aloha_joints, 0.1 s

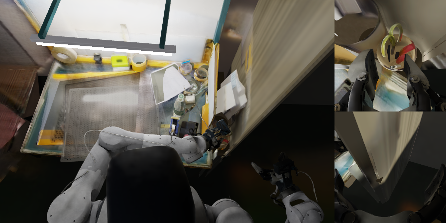R joints -161 -66 162 -125 -19 -49 19, 250 -449 206, 91 35 -25, 35 -94 -2, 126. L joints 23 -100 8 -79 24 33 -29, 377 -288 92, 47 -67 -58, -85 -51 -11, 39. Camera 17 -46 1160, 41 2 -91, 3 -100 0
[0.396, -1.751, 0.137, -1.387, 0.413, 0.568, -0.500, 0.31, -2.815, -1.151, 2.832, -2.174, -0.334, -0.863, 0.332, 1.00]

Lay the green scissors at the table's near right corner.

[0.420, -1.807, 0.151, -1.284, 0.420, 0.538, -0.473, 0.32, -2.815, -1.151, 2.832, -2.174, -0.334, -0.863, 0.332, 1.00]
